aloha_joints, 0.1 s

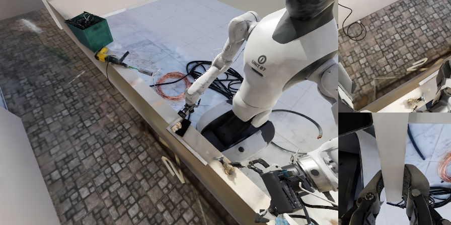R joints -87 -76 77 -76 -79 -2 68, 258 -250 12, -1 0 -100, 24 -97 -1, 26. L joints 33 -33 -73 -101 21 6 -74, 556 335 645, 77 -24 -59, -29 -96 1, 120. Camera 742 273 1092, -26 -47 -84, -87 49 0
[0.583, -0.577, -1.281, -1.767, 0.358, 0.097, -1.288, 1.00, -1.523, -1.327, 1.339, -1.325, -1.383, -0.031, 1.192, 0.22]

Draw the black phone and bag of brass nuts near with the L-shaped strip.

[0.583, -0.577, -1.281, -1.767, 0.358, 0.097, -1.288, 1.00, -1.535, -1.366, 1.288, -1.344, -1.414, -0.003, 1.200, 0.00]
